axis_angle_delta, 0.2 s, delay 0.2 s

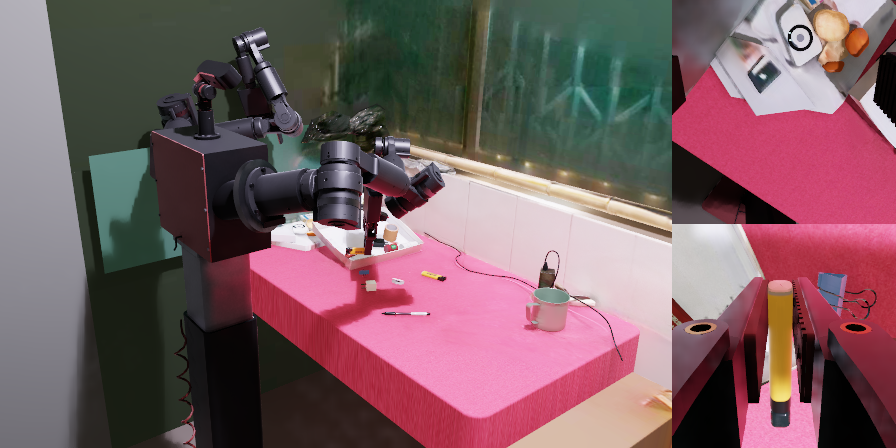R 485 41 76, 5 17 -98, -48 -86 -17, 12. L 377 467 358, 30 3 -95, 62 -76 17, 86. Camera -724 -1443 861, 55 76 -34, 81 -59 0

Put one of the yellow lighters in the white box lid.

right position: 3.7 7.9 0.8; rotation: 0.34 0.11 -0.93 29.5; gripper: 0.7
left position: 0.0 0.3 0.0; rotation: 0.30 0.13 -0.95 0.1
